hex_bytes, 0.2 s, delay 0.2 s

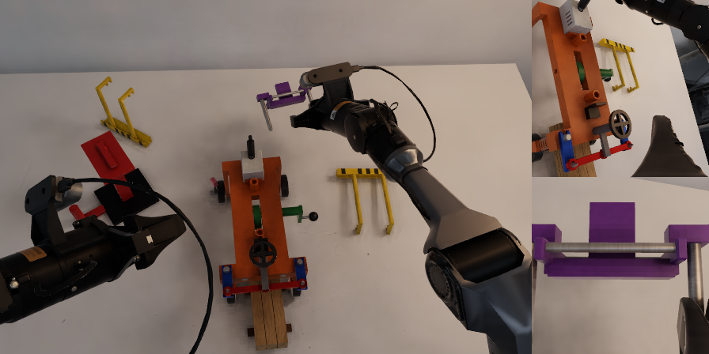R 95 703 603, -26 65 71, 95 4 31, 8. L -117 493 244, 65 48 59, 68 -71 -18, 41. Camera 813, 0 84 54, 100 0 0

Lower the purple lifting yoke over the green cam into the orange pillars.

8257B76B98BE804745FFF8218AC8677E17BD839AE3
